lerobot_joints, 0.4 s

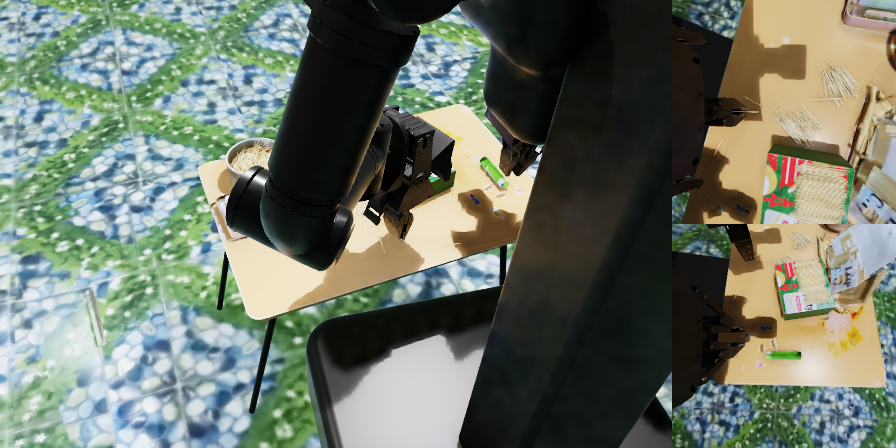R joints 13 -30 17 -110 -98 64 -63, 248 -159 95, 9 18 -98, 2 -98 -17, 14. L joints 5 23 -41 -99 99 30 80, 226 75 36, -1 0 -100, 30 -95 0, 0. Camera -457 447 835, 66 -25 -71, -36 -93 0
{"right_j1.pos": 12.8, "right_j2.pos": -30.4, "right_j3.pos": 17.1, "right_j4.pos": -110.1, "right_j5.pos": -98.1, "right_j6.pos": 64.5, "right_j7.pos": -63.4, "right_grip.pos": 14, "left_j1.pos": 5.0, "left_j2.pos": 22.6, "left_j3.pos": -40.8, "left_j4.pos": -98.6, "left_j5.pos": 99.5, "left_j6.pos": 30.2, "left_j7.pos": 79.8, "left_grip.pos": 0}

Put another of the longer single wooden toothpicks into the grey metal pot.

{"right_j1.pos": 12.8, "right_j2.pos": -30.4, "right_j3.pos": 17.1, "right_j4.pos": -110.1, "right_j5.pos": -98.1, "right_j6.pos": 64.5, "right_j7.pos": -63.4, "right_grip.pos": 13, "left_j1.pos": 2.6, "left_j2.pos": 26.3, "left_j3.pos": -40.3, "left_j4.pos": -103.0, "left_j5.pos": 106.0, "left_j6.pos": 30.0, "left_j7.pos": 83.7, "left_grip.pos": 0}
